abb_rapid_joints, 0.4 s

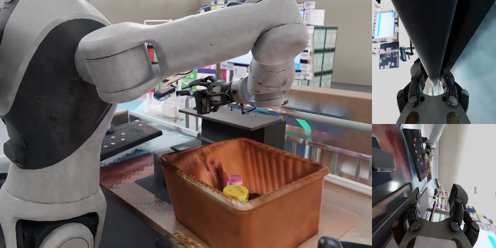R joints -150 48 133 -89 -83 22 -63, 389 -46 296, -23 95 -19, 0 20 98, 75. L joints 99 -31 -80 -67 120 37 71, 326 391 82, 52 -84 -16, -5 15 -99, 25. Camera -317 -750 483, 66 70 -27, 72 -69 -1
T_ROB_R: MoveAbsJ [-149.8,48.0,132.8,-89.0,-82.5,22.1,-62.6], vmax, fine, tool0;
T_ROB_R: g_MoveTo 74.5;
T_ROB_L: MoveAbsJ [98.9,-30.7,-80.4,-66.9,119.7,37.0,71.2], vmax, fine, tool0;
T_ROB_L: g_MoveTo 25.4;

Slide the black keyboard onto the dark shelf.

T_ROB_L: MoveAbsJ [99.7,-30.1,-81.1,-69.0,118.3,36.4,72.2], vmax, fine, tool0;
T_ROB_L: g_MoveTo 0.0;
